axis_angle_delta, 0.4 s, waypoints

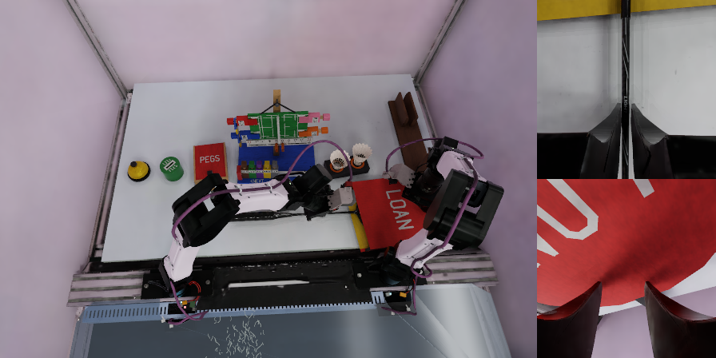R 207 -457 31, 2 -1 -100, 86 -50 2, 40. L 192 -135 29, 2 -66 -75, -100 -1 -2, 7. Camera -184 38 978, 47 -1 -88, -4 -100 -2

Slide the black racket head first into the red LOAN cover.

right position: -0.8 1.3 -1.6; rotation: 0.90 0.41 0.16 4.4; gripper: 4.0
left position: -1.6 -0.1 -0.7; rotation: -0.02 0.05 1.00 5.4; gripper: 0.0
